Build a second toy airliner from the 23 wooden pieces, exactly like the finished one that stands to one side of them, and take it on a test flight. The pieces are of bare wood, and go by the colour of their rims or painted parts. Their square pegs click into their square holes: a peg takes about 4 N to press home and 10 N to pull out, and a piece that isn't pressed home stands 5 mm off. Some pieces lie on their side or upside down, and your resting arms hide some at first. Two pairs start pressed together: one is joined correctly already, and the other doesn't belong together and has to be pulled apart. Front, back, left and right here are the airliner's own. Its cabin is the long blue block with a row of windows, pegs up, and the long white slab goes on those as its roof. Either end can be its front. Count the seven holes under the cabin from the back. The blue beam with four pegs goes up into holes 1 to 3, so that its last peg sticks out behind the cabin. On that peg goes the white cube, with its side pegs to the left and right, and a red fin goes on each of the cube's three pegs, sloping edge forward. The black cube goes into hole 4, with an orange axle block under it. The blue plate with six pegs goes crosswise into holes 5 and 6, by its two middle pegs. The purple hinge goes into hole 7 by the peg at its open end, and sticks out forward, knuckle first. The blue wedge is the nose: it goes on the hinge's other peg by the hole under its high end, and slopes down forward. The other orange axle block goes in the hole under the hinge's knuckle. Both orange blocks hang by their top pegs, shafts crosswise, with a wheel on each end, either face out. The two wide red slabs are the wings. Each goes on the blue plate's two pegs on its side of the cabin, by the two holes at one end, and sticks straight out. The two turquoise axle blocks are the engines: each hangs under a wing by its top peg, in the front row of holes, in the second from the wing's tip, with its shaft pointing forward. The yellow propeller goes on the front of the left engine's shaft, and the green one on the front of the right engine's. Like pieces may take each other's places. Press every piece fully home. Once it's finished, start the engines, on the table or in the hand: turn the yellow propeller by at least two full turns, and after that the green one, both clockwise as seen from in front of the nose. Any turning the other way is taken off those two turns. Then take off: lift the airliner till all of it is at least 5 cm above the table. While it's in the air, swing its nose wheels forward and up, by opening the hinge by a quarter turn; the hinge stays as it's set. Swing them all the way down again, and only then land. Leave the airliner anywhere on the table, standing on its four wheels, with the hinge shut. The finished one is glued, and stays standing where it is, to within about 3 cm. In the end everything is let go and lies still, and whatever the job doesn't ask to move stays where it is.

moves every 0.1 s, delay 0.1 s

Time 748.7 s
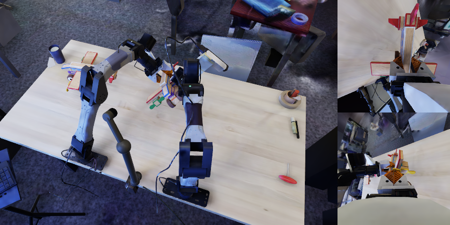C558 R518695422481557580579557478000 L507721438565576497574439529031

R524491507494502500500
R531498503494502499500
R531503500495501499500
R528513495495499500500
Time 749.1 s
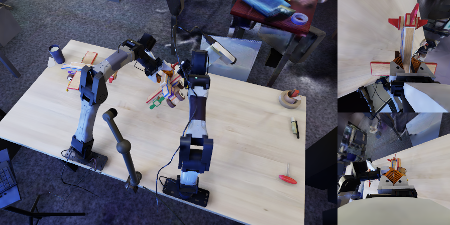C558 R526688425485557580579556475000 L507721438565576497574439529031

R527518493495498500500
R523525491495498500500
R518533489495498501500
R508539486495497501500
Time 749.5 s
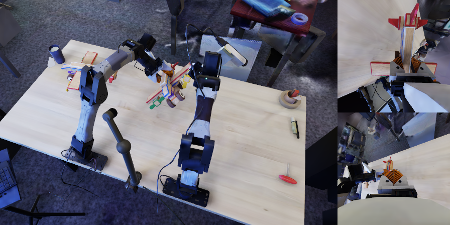C558 R537692423486559579578556472000 L507721438565576497574439529031

R503532485499497500500
R494523487502498499500
R488516489504498499500
R481512494505499499500
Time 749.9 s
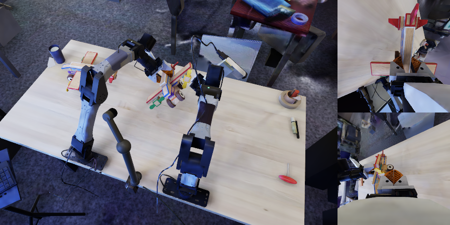C558 R538705417484564575578555470000 L507721438565576497574439529031

R477512497504499499500
R469508501503500499500
R468503503
R471495506502503500500
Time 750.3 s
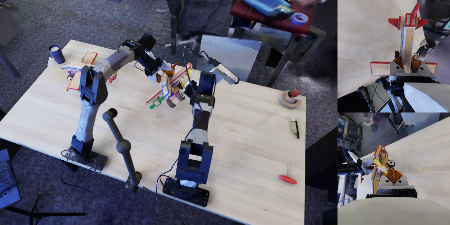C558 R530710414481562576579555474000 L507721438565576497574439529031

R476490508502504500500
R486491507501505500500
R492487502501505500500
R495482497501505500500
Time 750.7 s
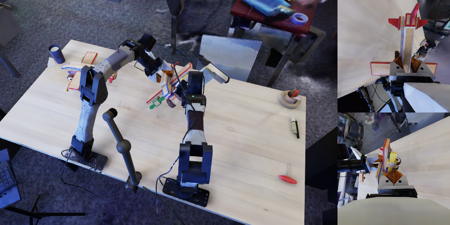C558 R521710415480562576579556475000 L507721438565576497574439529031

R497480494502504499500
R498481492502504499500
R499485491501503499500
R500490491499503500500
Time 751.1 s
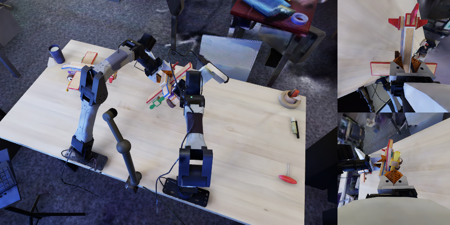C558 R520706413482560578579556475000 L507721438565576497574439529031

R499493491498503500500
R499494491498502500500
R499494494
R499494496
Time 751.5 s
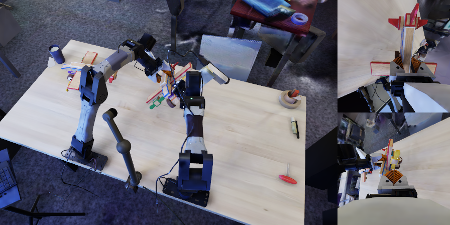C558 R520704411482560578579556475000 L507721438565576497574439529031

R499496498
R499496498
R499495499
R499495499
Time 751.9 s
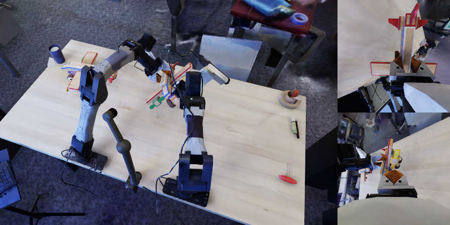C558 R520704410482561577579556474000 L507721438565576497574439529031

R499495500
R500496500
hold
hold
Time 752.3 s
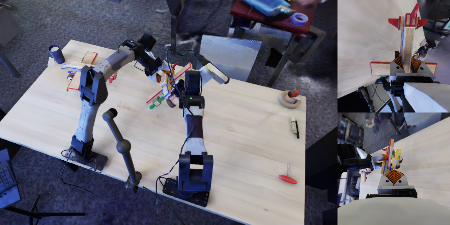C558 R519703410483561577579555473000 L507721438565576497574439529031

hold
hold
hold
R498493490500501500500 L499505499499499502490
R497487479 L497510499498499503490
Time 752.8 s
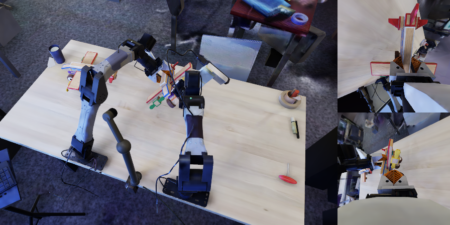C558 R520703410484561577579555473000 L507721438565576497574439529031

R492478471498503500500 L495515499497499505490
R488474469496506501500 L493520499496498506490
R488479474495507501500 L493522498495498507490
R484488475492512502500 L494519499496498506490
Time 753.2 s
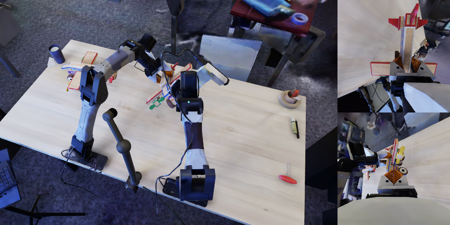C558 R515693402484559579578556473000 L507722438564577496574439529031

R483496474490516502500 L494516499497498505490
R489503481491514501500 L494512499498498505490
R492506486494518501500 L494511500498498504490
R491511488496522500500 L494510500498498504490
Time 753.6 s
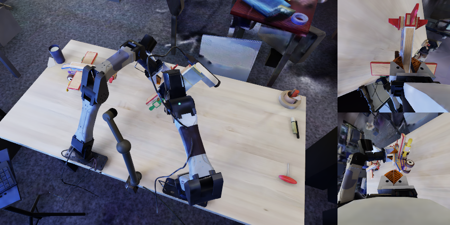C558 R506687396488562578574557466000 L506724438563577495575441530031

R481514490500522501500 L494511500498498504490
R479516494505523502500 L495510499499499504490
R486525500507524502500 L495510499498499504490
R488534504509523502500 L496509498498499503490
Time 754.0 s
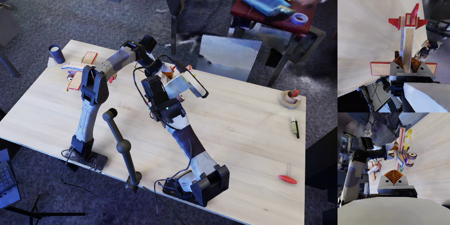C558 R495688390496560580568561458000 L506724438562578496575442530031

R489539508510520502500 L497507498498499502490
R489537510512518503500 L499504499
R490536513513515504500
R491536514513513504500 L501498500
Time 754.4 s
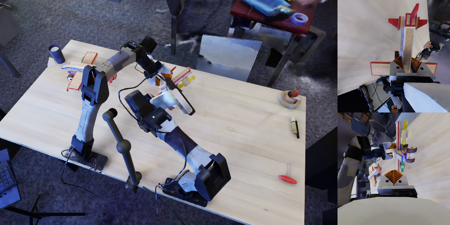C558 R489699390505554584560566454000 L505727437560580495577444532031

R494537517512511504500 L501498500
R496537520511510503500 L501498500
R499526516508508502500 L501498500
R502522517507506501500 L501498500
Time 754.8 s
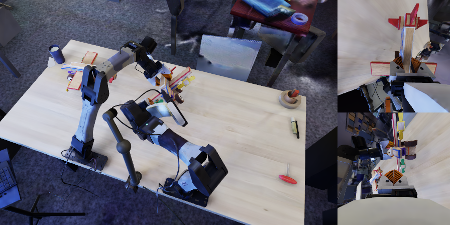C558 R485710394510546588553572456000 L505727437560580495577444533031

R505520517506505501500 L501498501
R508525517504504499500 L501498501
R508525513502503497500 L501498501
R509521512501502496500 L501498500
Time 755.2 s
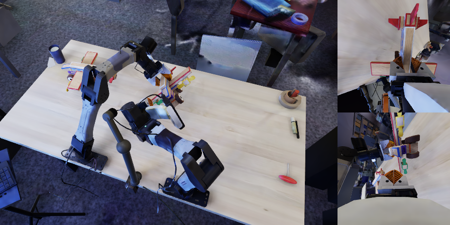C558 R484713398510541591548578460000 L505727437560580495577445533031

R509519511501501496500 L501498500
R510520511499501495500 L501498500
R509524510498501495500 L500498501
R507524508497500495500 L500498501
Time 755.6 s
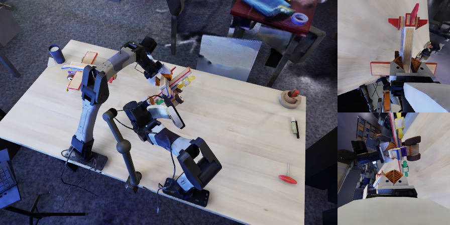C558 R485714401512537592547580462000 L505727437560580495577445533031

R507525507497500495500 L501498500
R507525507497500495500 L501498500
R507524506497499495500 L501498500
R506523503496499495500 L501498500
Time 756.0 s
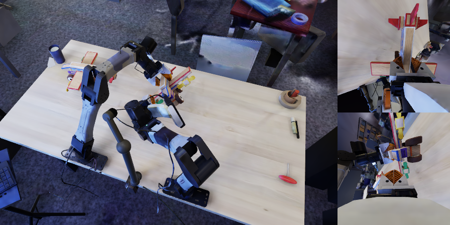C558 R486715404512536592547580463000 L505727437560580495577444533031

R506521501496499495500 L501498500
R505521500496499495500
R506521499496500495500
R506522499496500495500
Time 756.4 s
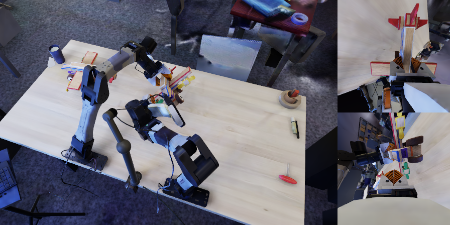C558 R486715405512535593547580463000 L505727438560580495576444532031

R505519499496500496500
R503511500497500498500
R501503500
hold
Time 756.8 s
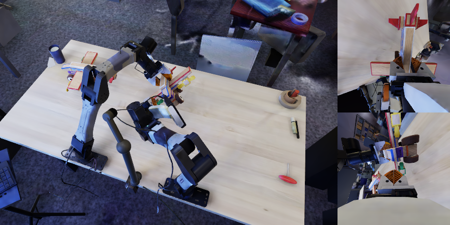C558 R487721405513538591550577460000 L505727438560580495576444532031

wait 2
R501505508
R500511516
R500512519
R497507519
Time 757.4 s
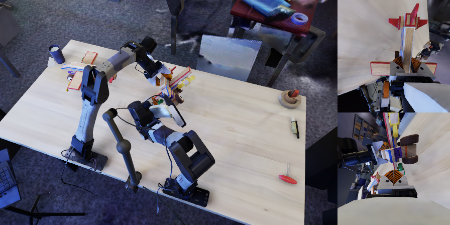C558 R488724407515540590551575458000 L505727438560580495576444532031

R506496514504499502500
R517490511505499503500
R525495504504499502500
R527501496503498502500
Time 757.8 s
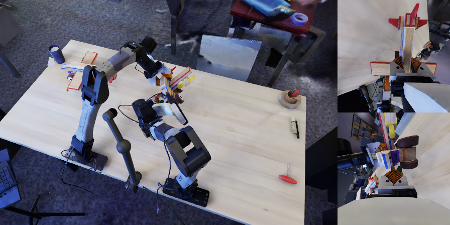C558 R492727411515540590551575458000 L505727438560580495576444532031

R521509491502498501500
R515512489503497501500
R505514489504497502500
R500514488505498503500
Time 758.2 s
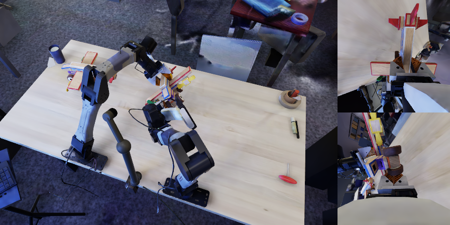C558 R501734407516542589552574456000 L505726438561579495576444532031

R490511490506499504500
R483513491505499503500
R475512493505500503500
R473509493505502503500
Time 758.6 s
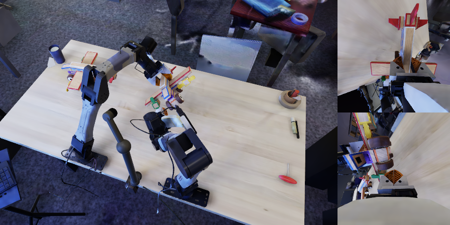C558 R499742403513542590553574458000 L505727438560580495576444532031

R472500497505504504500
R471494500505505504500
R471483508506505504500
R472478511505505503500
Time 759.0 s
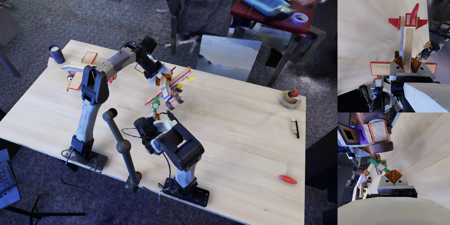C558 R489746400510542590554574459000 L505727438560580495576444532031

R478472514504505502500
R483471514502505501500
R492471513501505499500
R499472513500504498500
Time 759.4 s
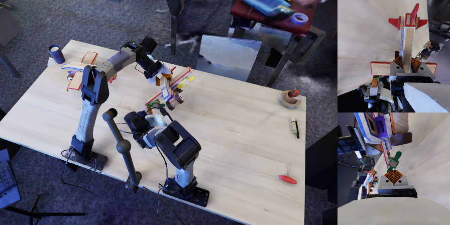C558 R480738405510538592550578462000 L505727438560580495576444532031

R508472512500503498500
R515469512
R524468511
R526469510
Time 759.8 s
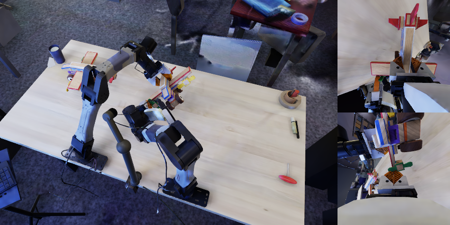C558 R482732409513539591550576460000 L505727438560580495576444532031

R527477506
R529486502
R528499496
R527507492
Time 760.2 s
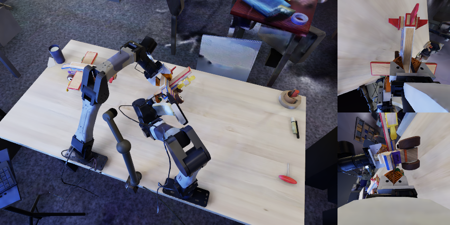C558 R492726412515538591549577460000 L505727438560580495576444532031

R521512489
R515513489502497501500
R506514488503498502500
R500515488504498503500
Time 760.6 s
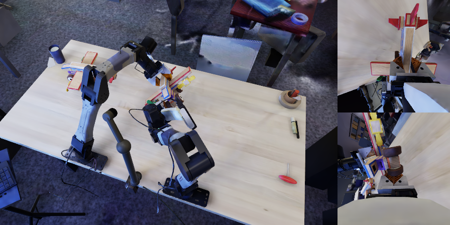C558 R501734407515542590552574457000 L505727438560580495576444532031

R491513489505499503500
R484515490505499503500
R475513492505500503500
R473509493505502503500
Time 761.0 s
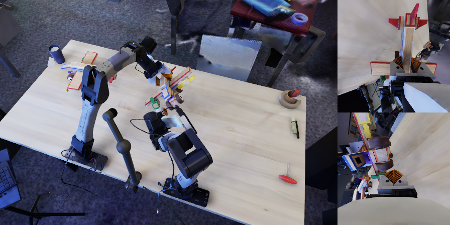C558 R499742402513542590553573458000 L505727438560580495576444532031

R471500498506503504500
R471494501506504504500
R470482508506505504500
R470475512506505504500
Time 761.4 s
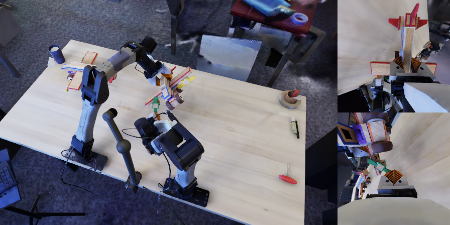C558 R489747400510542590554573459000 L505727438560580495576444532031

R476468515505506503500
R483469515503506501500
R493472513501505499500
R500473512500504498500
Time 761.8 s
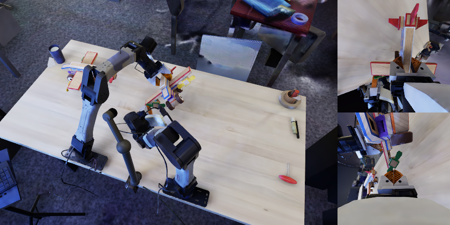C558 R480737405510538592550578462000 L505727438560580495576444532031

R509473512499503498500
R515469513
R523467512
R525469510
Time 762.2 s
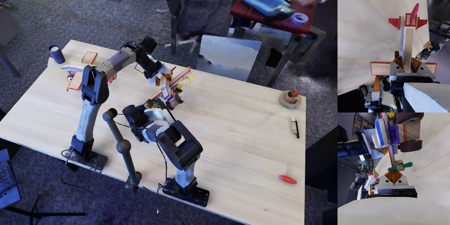C558 R482732409514539591550576460000 L505727438560580495576444532031

R527478505
R529486502
R529498496
R527507492
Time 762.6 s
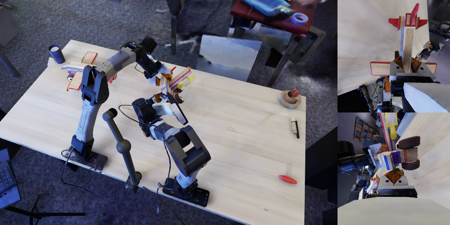C558 R492726411515539591549577459000 L505727438560580495576444532031

R519511490501497500500
R512509491503497501500
R506505493504497502500
R502496498505498503500
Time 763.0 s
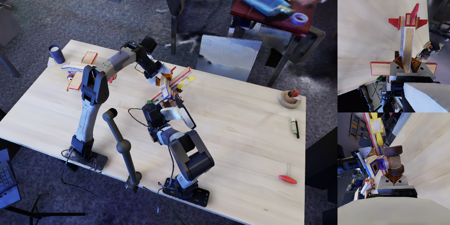C558 R500733407515542589552574457000 L505727438560580495576444532031

R499492500505499503500
R497492500505499503500
R498496497505499503500
R498499496504499502500
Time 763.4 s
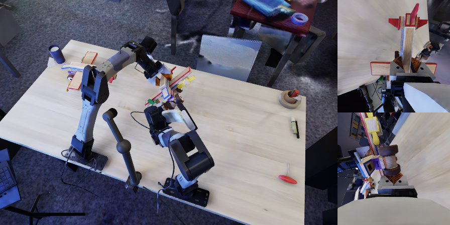C558 R501735406514541590551575458000 L505727438560580495576444532031

R497499496504500502500
R497498498504500502500
R497499498503500502500
R497499498503500501500
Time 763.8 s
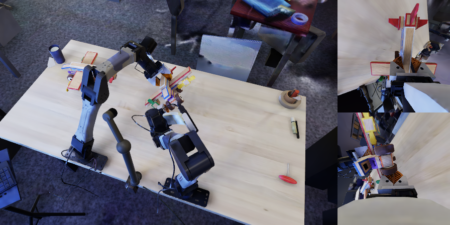C558 R502737405514540591551575459000 L505727438560580495576444532031

R497498499
R497497499
R497497500
R498497500
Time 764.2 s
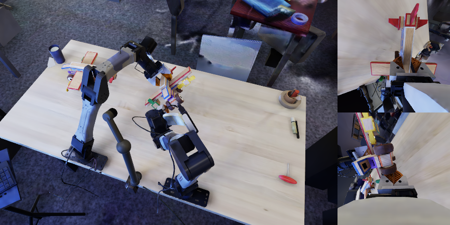C558 R502737405514539591551576459000 L505727438560580495576444532031

R498498499
R499498499
hold
hold
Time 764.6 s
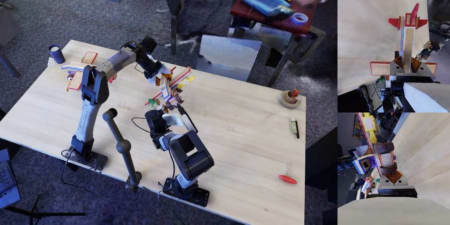C558 R501737405513538591551577461000 L505727438560580495576444532031

hold
hold
hold
hold
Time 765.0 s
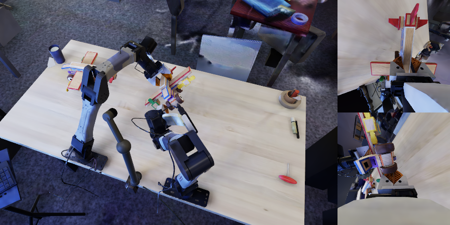C558 R501736405514538592551577461000 L505727438560580495576444532031

R494508495
R488517491500501501500
R480521489
R476519491
R474507496501502502500
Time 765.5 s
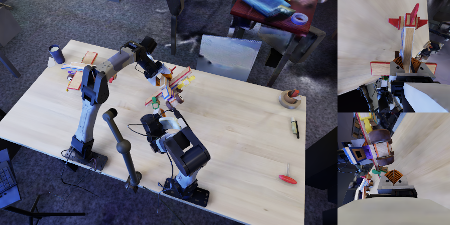C558 R496742402513540591552575460000 L505727438560580495576444532031

R472498501502503503500
R471486509503504503500
R472482512503504502500
R479477514502504501500
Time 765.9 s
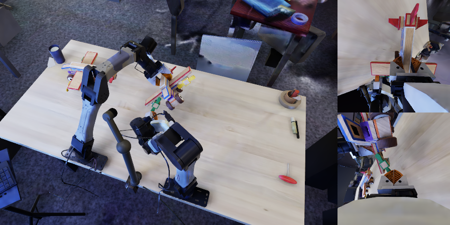C558 R485743401511539591551577461000 L505726438561579495576444532031

R485477514500504500500
R494476515498503499500
R499474515497502498500
R509474514497501497500
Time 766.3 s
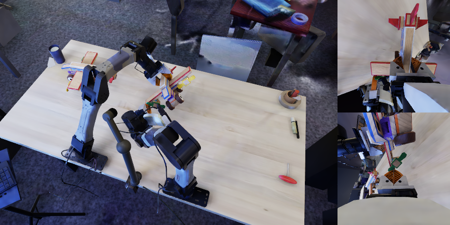C558 R479735406512536592549579462000 L505726438561579495576444532031

R515472514498501498500
R524472513
R526474511
R528482507498497499500
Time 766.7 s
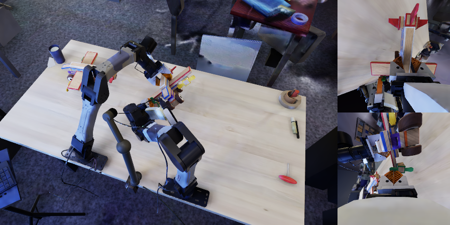C558 R484728410516537592548578460000 L505726438561579495576444532031

R529489504498496499500
R529501497497496499500
R528510493497496499500
R521515490499496500500
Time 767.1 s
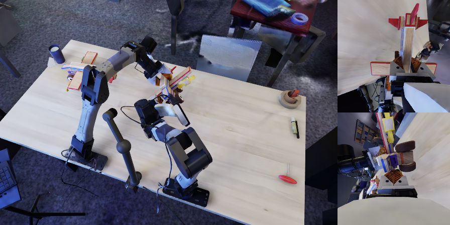C558 R495726410517538591549577459000 L505726438561579495576444532031

R516517490500496500500
R507518489501496501500
R501518490502496502500
R491516491503497503500
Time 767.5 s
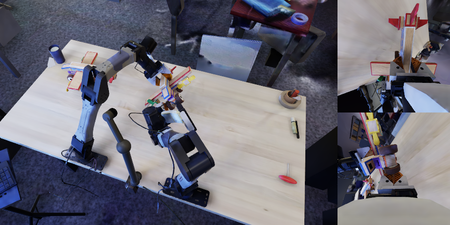C558 R501735405517540590551575457000 L505726438561579495576444532031

R484518491503497503500
R475516493503498502500
R473513494503500503500
R472504498503502503500
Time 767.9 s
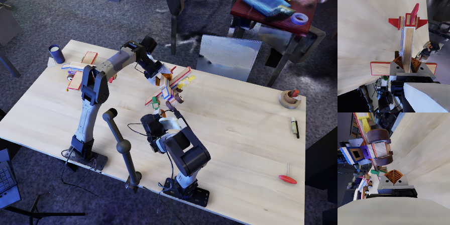C558 R496743401513541590552575459000 L505726438561579495576444532031

R471497502503503503500
R471486509504504503500
R471481512503504503500
R478475515502504502500
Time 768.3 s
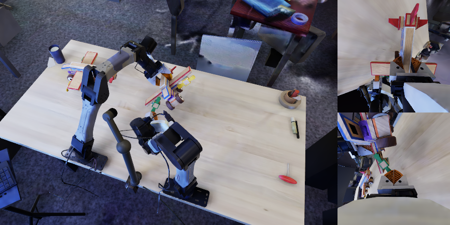C558 R486744401511539591552576461000 L505726438561579495576444532031

R484474515500504500500
R494475515498503498500
R500475514498502497500
R509475513497501497500
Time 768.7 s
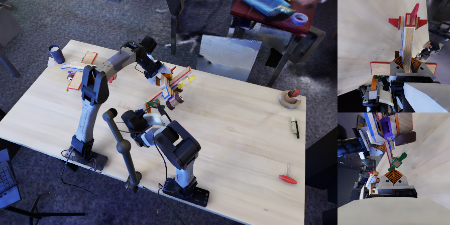C558 R479735406512537592549579462000 L505726438561579495576444532031

R515472514498501498500
R524471514
R526473512
R528482507498497499500
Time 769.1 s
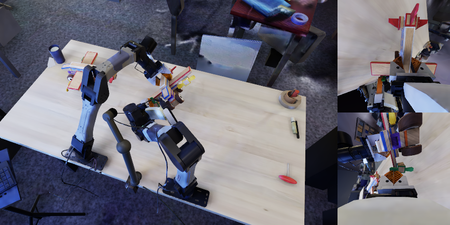C558 R484728410516537592548578460000 L505726438561579495576444532031

R529489503498496499500
R530501497497496498500
R528510493497496498500
R521515491499496499500
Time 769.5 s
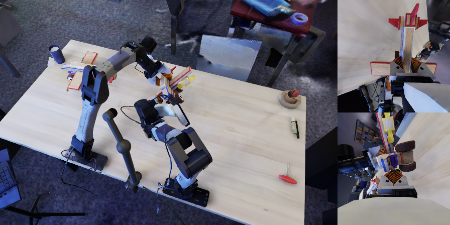C558 R495726410517538591549577459000 L505726438561579495576444532031

R516517490500496501500
R507518489501496502500
R501517489502496502500
R491515490504497503500
